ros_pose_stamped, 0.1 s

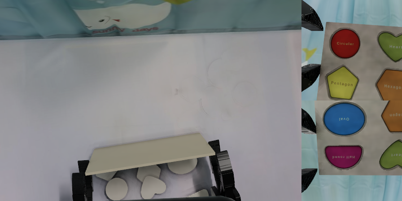R 170 -163 171, 92 6 38, -38 -4 92, 67. L 168 161 170, 92 -5 38, 38 -5 -93, 67. Camera 165 -3 1094, 15 -2 -99, -14 -99 0
right_pose: {position: {x: 0.1699, y: -0.1630, z: 0.1714}, orientation: {x: 0.384, y: 0.401, z: 0.611, w: 0.565}}
right_gripper: {position: 0.0671}
left_pose: {position: {x: 0.1675, y: 0.1606, z: 0.1699}, orientation: {x: -0.387, y: 0.401, z: -0.611, w: 0.562}}
left_gripper: {position: 0.0668}

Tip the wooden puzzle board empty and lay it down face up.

right_pose: {position: {x: 0.1684, y: -0.1508, z: 0.1757}, orientation: {x: 0.380, y: 0.398, z: 0.624, w: 0.555}}
right_gripper: {position: 0.0665}
left_pose: {position: {x: 0.1669, y: 0.1488, z: 0.1749}, orientation: {x: -0.385, y: 0.397, z: -0.622, w: 0.554}}
left_gripper: {position: 0.0661}
